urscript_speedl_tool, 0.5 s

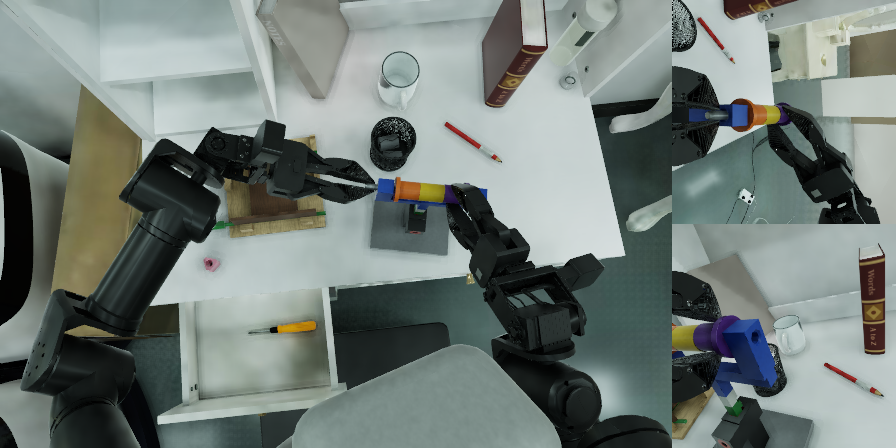R 194 769 206, -31 50 81, -6 84 -54, 30. L 52 773 224, 94 34 -10, -11 0 -99, 9. Camera 1003, 0 98 20, 100 0 0

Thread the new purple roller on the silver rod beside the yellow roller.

speedl(in_tool([0.001, 0.000, 0.000, 0.00, 0.02, -0.01]), a=5) # right
rq_move(111) # right
speedl(in_tool([0.001, -0.001, 0.001, 0.00, 0.00, 0.00]), a=5) # left
rq_move(193) # left
